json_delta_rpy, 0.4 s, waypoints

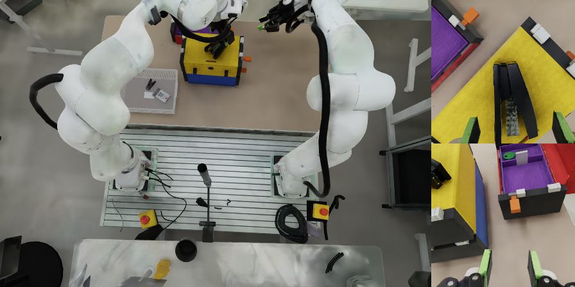R 599 -196 195, 7 79 -61, 97 -19 -14, 40. L 470 -18 268, 10 -10 -99, -69 -72 0, 76. Camera -173 -29 1164, 22 1 -98, 4 -100 0

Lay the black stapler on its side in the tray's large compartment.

{"right": {"position": {"x": 21.9, "y": -16.7, "z": -25.6}, "rotation": {"roll": -3.2, "pitch": -7.4, "yaw": 6.8}, "grip": 0.48}, "left": {"position": {"x": 0.1, "y": 0.2, "z": 0.1}, "rotation": {"roll": 0.0, "pitch": 0.0, "yaw": 0.1}, "grip": 0.92}}
